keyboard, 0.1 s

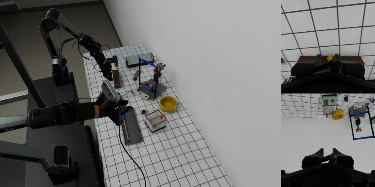R -50 546 464, 75 43 51, -52 -9 85, 23. L -186 800 913, 26 96 5, -20 1 98, 28. Camera 836, 0 72 69, 100 0 0

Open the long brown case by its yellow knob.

-
